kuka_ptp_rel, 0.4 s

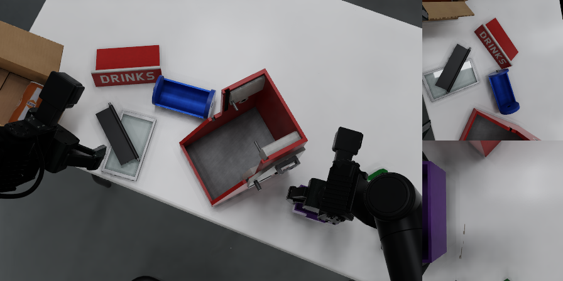R joints -45 -11 51 -53 -97 63 -57, 430 -75 36, 0 0 -100, 14 -99 0, 92. L joints 18 41 28 -132 67 83 16, 334 374 220, 49 -8 -87, -16 -99 0, 107. Camera 217 66 1075, 23 11 -97, 42 -91 0

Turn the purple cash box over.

R: PTP_REL {A1 6.75, A2 -2.66, A3 -6.24, A4 -6.09, A5 -4.93, A6 -9.45, A7 -6.91}
R: GRIP(80.9)
